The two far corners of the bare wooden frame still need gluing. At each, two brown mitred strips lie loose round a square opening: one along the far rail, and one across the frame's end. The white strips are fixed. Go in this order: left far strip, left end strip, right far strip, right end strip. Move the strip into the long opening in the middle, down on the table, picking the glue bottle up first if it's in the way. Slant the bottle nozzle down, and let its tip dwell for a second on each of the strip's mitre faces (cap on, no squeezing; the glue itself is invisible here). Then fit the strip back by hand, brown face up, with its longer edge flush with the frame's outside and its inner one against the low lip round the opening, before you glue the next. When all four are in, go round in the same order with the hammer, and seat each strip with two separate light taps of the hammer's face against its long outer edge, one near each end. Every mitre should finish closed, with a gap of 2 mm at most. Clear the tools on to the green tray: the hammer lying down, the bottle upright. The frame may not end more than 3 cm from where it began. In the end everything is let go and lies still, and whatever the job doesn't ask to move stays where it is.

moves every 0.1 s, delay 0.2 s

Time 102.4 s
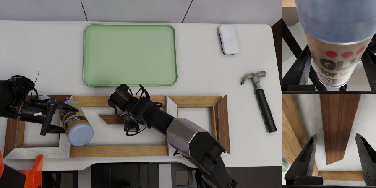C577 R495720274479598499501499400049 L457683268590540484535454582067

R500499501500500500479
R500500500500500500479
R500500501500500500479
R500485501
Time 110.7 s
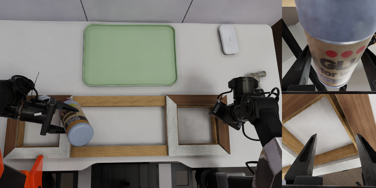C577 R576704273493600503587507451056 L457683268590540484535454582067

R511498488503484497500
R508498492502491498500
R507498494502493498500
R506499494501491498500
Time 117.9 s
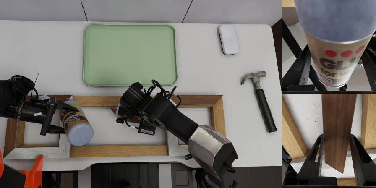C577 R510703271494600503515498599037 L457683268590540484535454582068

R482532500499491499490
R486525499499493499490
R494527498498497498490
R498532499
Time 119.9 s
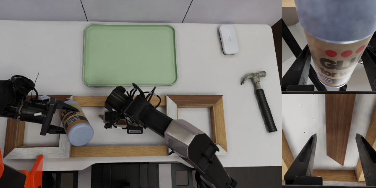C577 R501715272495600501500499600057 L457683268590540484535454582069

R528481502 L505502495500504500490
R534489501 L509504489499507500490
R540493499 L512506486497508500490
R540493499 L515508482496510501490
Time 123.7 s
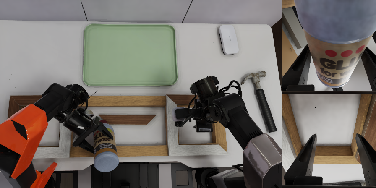C577 R555703272494600502500498600057 L479696248572539442569462561069

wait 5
L501500501
hold
hold
hold
hold
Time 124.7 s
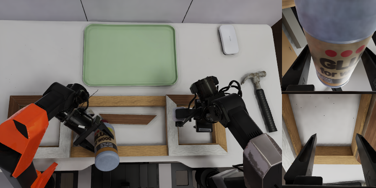C577 R555703272494600502500498600057 L480696249572538442569462561069

hold
L500488496500501499490
L500476492
L515480494500502499490
L529489497501502498490
L537497498502503497490
L522500499501503499490
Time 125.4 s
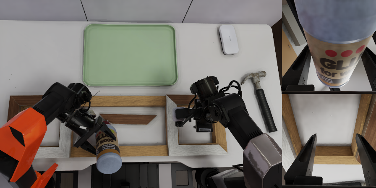C577 R555703272494600502500498600057 L482690247572537441570464562069

L523499500501503498490
L530499501499502499490
L538499500500504496490
L524500500500503497490
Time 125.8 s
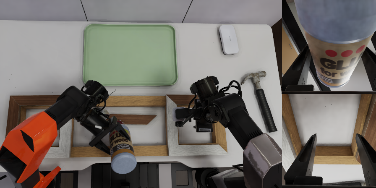C577 R555703272494600502500498600057 L493690247570537439571463560070

L524501501500503498490
L531499501499503498490
L539498500499504496490
L524500500500503497490
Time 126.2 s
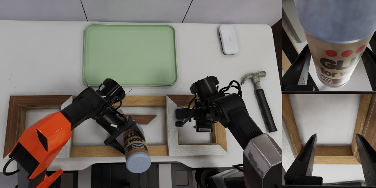C577 R555703272494600502500498600057 L506689247569534436572462558070

L523502501500503498490
L526500501498503498490
L529500501499504496490
L522502501499503498490
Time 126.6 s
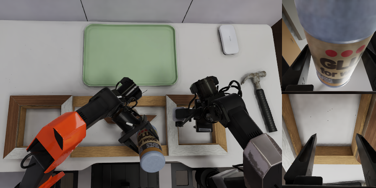C577 R555703272494600502500498600057 L515689248567531433574462556070

L510508503
L502511503
L499510503
L499507504
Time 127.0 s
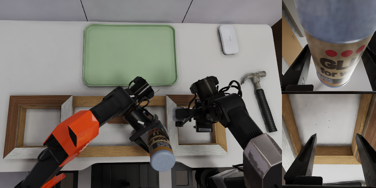C577 R555703272494600502500498600057 L523691248565528429575462554070

L499503503
L497500504501500498490
L494497506
L493497507
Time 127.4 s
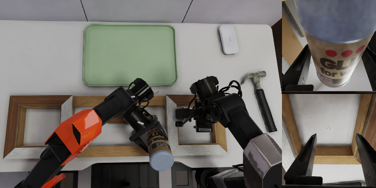C577 R555703272494600502500498600057 L523694248564528429576462553070

L494497507
L497497505
L499497504
L499497503
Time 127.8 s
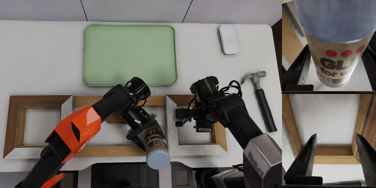C577 R555703272494600502500498600057 L521695249564528428576461553070

L499497503
L499496503
L499496503
L499497502
L500497501
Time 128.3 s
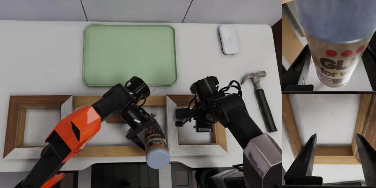C577 R555703272494600502500498600057 L520695249564528429575461553070

L500498501
hold
hold
hold
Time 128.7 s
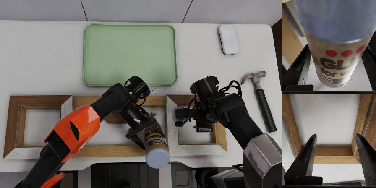C577 R555703272494600502500498600057 L520694250565528429575460553070

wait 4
L504488496
L508476492
L492474496502496499490
L476479501504493499490
L473486504503493500490
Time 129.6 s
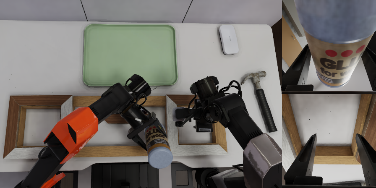C577 R555703272494600502500498600057 L521689249566528430574461555070

L472489508504492499490
L468495509504491500490
L464497510503490501490
R489501501 L464495511504489501490
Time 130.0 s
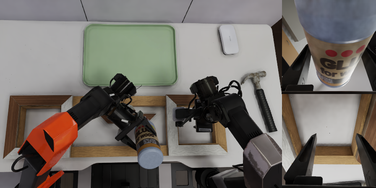C577 R555703272494600502500498600057 L511685251572530438569460560070

R478501502 L464496511504490501490
R472501502 L464496511504490500490
R467503503500498501500 L465498511502490501490
R464504503 L465498510502491502490
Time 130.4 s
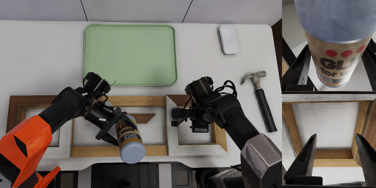C577 R551703272494600502501498600057 L497684255580533450560458568070

R461504503500499501500 L466498511502491502490
R474504502 L479500507501493501490
R474504502 L478501507501493501490
R467503503 L472501508501493502490
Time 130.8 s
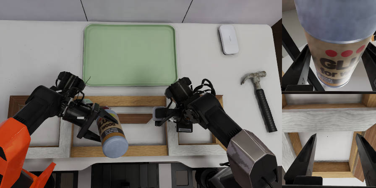C577 R538703272492600502501498600057 L484683260585536461552456573070

R459504503500498501500 L465500512500491503490
R473505502 L478501508500494502490
R474505502 L480501508500494501490
R468504502499500501500 L474501508500493501490
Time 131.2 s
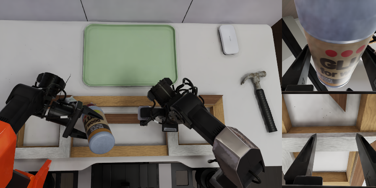C577 R526704273490599503501497600057 L473683263588538470546455576070

R459505502 L468502511499491502490
R474506501 L479502507499494502490
R476508501 L486502505498496501490
R475507501499500500500 L488502503498497501490
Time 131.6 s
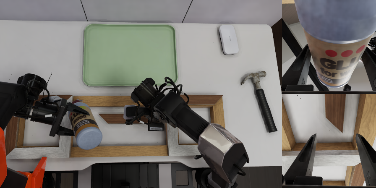C577 R516704273489599502502498600057 L464682265590539478540452578070

R473507501 L487503504497497502490
R478507500 L490504504498498501490
R482506500499500500500 L492504503498498501490
R488509501 L495504501497499501490
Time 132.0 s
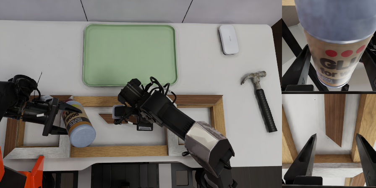C577 R506705274488599502501498600057 L459682267590540483536452580070

R493511500 L498503500497500501490
R494511500 L500503500
R495510498 L500504500
R495509498 L500504499
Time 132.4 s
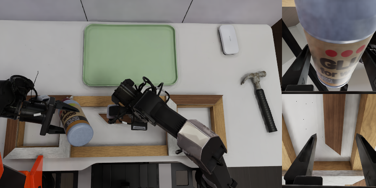C577 R503708274488599502502499600057 L457682268590540484535452580070

R496509499 L500504499
R496508499 L500503499
R497505499
R498503499
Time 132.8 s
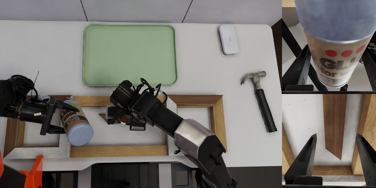C577 R501710274488599501502499600057 L457682268590540484535453581070

R498502499
R498502499
R498501499
hold
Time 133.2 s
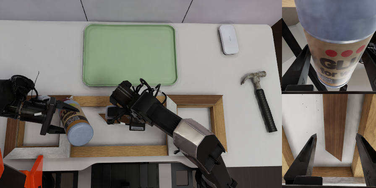C577 R501711274488599501502499600057 L457683268590540484535454581070

hold
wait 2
R499511500500499501500 L500500500522509495490
R498521500 L500500500543518491490
R501524498 L500500501549521489490
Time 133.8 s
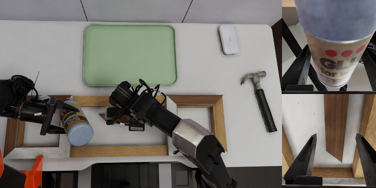C577 R501712274487599501501499600057 L457683267590540483537448577070

R501520499 L500499501550521489490
R501511499499499500460 L500498501549520489490
R501504499499499500460 L500498501549520489490
R501501500500500500472 L500498500549521489490
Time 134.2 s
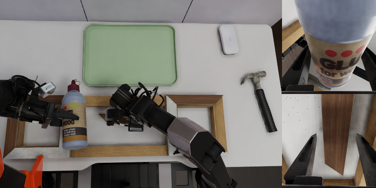C577 R500720274487599501501499600050 L457683268590539483541409510069

R501500501500500500479 L500498500550521489490
R501485501500500500479 L504500513534512497490
R501471501500500500479 L508501526519502505490
R503462502501502501490 L510501532518500508490
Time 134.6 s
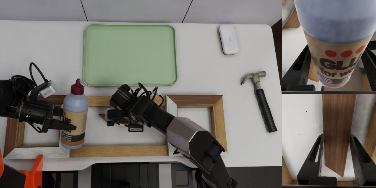C577 R500720273487599500500500600037 L457683269590540484523423440068

R506459502502504501490 L510499531518499507490
R507467501502504501490 L508498523515500504490
R518481500502510501490 L509497525516498504490
R532493498501517500490 L510499532519496505490
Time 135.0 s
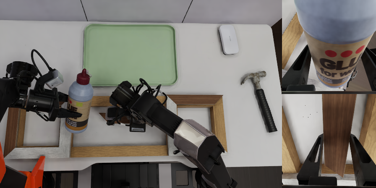C577 R502708272488599499503501600037 L460685280585551493531439427068

R528495498501512500490 L508496523516498502490
R527493497501512501490 L508496522515497501490
R531494497502516501490 L509497529518494502490
R526495497501511501490 L507495523515497501490
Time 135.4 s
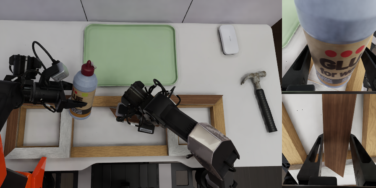C577 R511706272489599501520501598037 L462686290582557507538455420069

R527493498502512501490 L508494521515496499490
R532494498502517501490 L510495530519493498490
R526495497501512500490 L508494523516496499490
R526495497502512501490 L508493521515496497490
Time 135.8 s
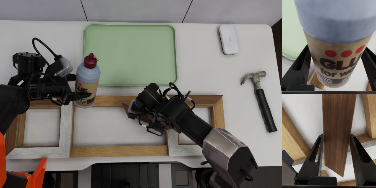C577 R521706271489599504538501592037 L464688300579556523546469417069

R532496497502516501490 L509493529518493495490
R527496497501512500490 L507493523515495497490
R526495498502513501490 L507494522514495496490
R532496497501517501490 L509493529518492493490
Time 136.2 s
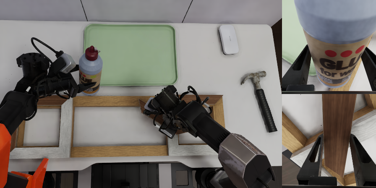C577 R532706269491599505555501584037 L467688309578549539552482417069

R526497497501512500490 L507493523515494495490
R526496496502512500490 L507496520513496494490
R532497496501516500490 L508495526516494491490
R526497497501512500490 L505494522514495494490
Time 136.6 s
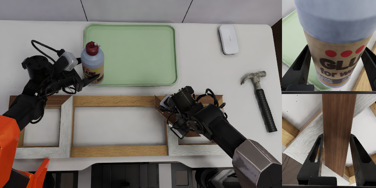C577 R541705269492599507569501572037 L469689317577538551558490419069

R526496497502513500490 L504505513508497496490
R532497496502517500490 L504510510508498496490
R525497497501513500490 L502504509508498498490
R525497497502513500490 L501499506504498499490
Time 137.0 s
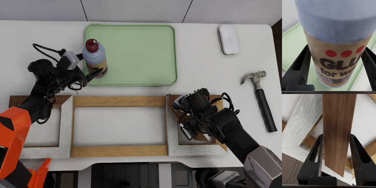C577 R552705267493599508581501558037 L470692322577526558562495421069

R532498495501516500490 L501489505505499499490
R526498496501512500490 L501484504507499498490
R526498496502513500490 L501484504507499498490
R532498495501517500490 L501484504506499499490
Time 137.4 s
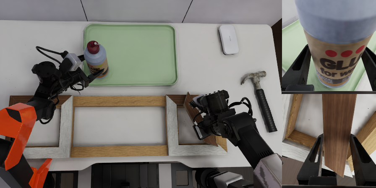C577 R562705267495599510591500541037 L470697323576526559562494422069

R525498496501513500490 L501489503504499499490
R525498496501513500490 L500491502503500499490
R528499495501515500490 L500494501
R525499496501513500490 L500497500
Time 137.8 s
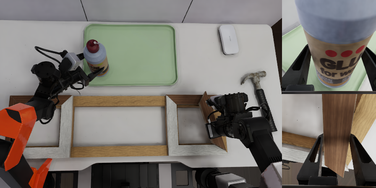C577 R572705266497599511597500524037 L471694324576523560563497422070

R520501496501510500490
R518504496501509500490
R517505497501509500490
R513503498500507500490
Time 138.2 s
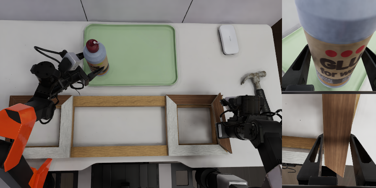C577 R581706264499599512600500509037 L471693324576522561563497422070

R507505499500504500490
R503507500
R501508499
R501508499
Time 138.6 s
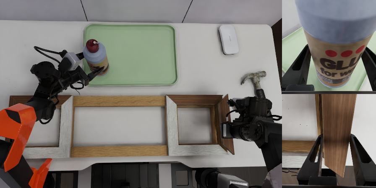C577 R585707264500599512600499501037 L471693324576522561563497422070

R501508499
R501507500
R501505500
R501502500
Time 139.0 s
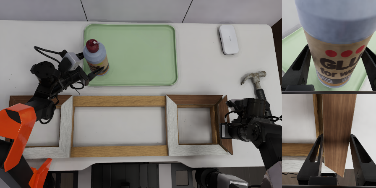C577 R586710264501599512600499501037 L471693324576522561563497422070

hold
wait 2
R498502498501500500490 L500510500
R496504496 L501520500
R494503496 L501526500
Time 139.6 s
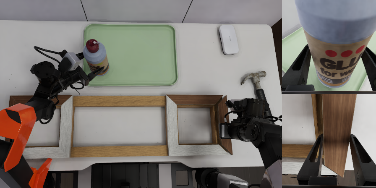C577 R586712264500599512600499501037 L471693324576521561563498422070

R492502496 L500529499496500501490
R493501498 L500522499
R494501499 L500517499
R495501501 L501512499499500501526
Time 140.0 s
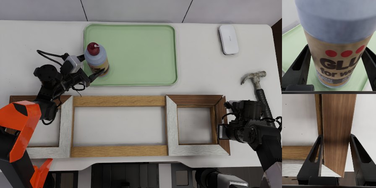C577 R584712263501599514600499500037 L471699324576521561563499422070

R495501502 L501508499499500501526
R496501502 L500507499498500500518
R497501501 L500517497494500501500
R497501500500500501521 L489515489493500502500
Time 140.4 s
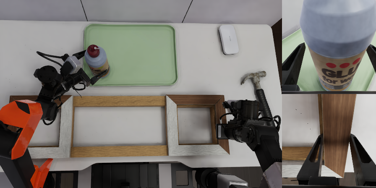C577 R583712264502599514600498501037 L471697325577517562562502422092

R497501500500500501521 L478510481493500502500
R498501500500499501516 L471500477495499503500
L470495475496499504500
L476495477496499503500
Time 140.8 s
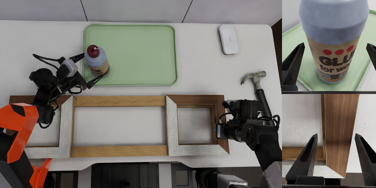C577 R583713264500599514600500501055 L467697320577519560561500421094

R502486500 L485499473493500508496
R505473500 L492505467490503515500
R517476511500499499500 L496502468490504515493
R527486519499498498500 L498498473493504513495
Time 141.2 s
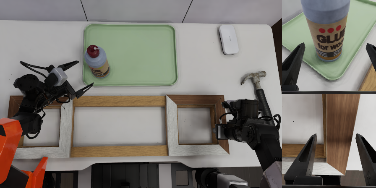C577 R583710263500599512600500502057 L460696310576530558560502420092

R528495518 L499501477494504511500
R529501518497499500500 L499504479493504510500
R531504520497498500500 L499506479492504511500
R531506521496498499500 L499506478492505511500
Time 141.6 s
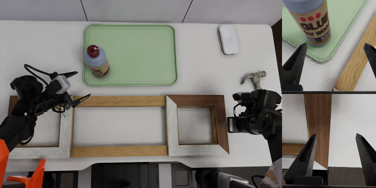C577 R591705269502599512600498506057 L459694301572547551555506417086

R531507520496498500505 L499505478493506511493
R532507521496498500505 L499506479493506511493
R532507520496498500500 L499506479493506511500
R532507520496498500500 L499507479493506511500
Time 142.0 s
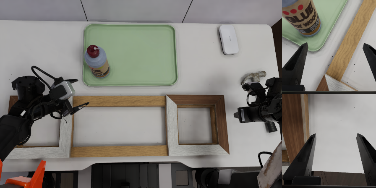C577 R603706278502600509599497511060 L459694294567561542548508412082

R534507520496498500500 L499507479492507511500
R533508520497498500500 L499507480492507511500
R533508520497498501500 L498507480492507511493
R533508520496497501500 L498508479492508511493
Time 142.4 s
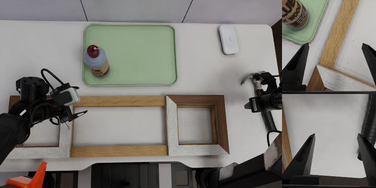C577 R614707286502600506599497516061 L459694287561572533538509408080

R530508518497498501500 L498508480493508510500
R525509515497499501505 L498508479492509511500
R521508512497499501505 L498509479491509512500
R517506510 L499508483492508510500
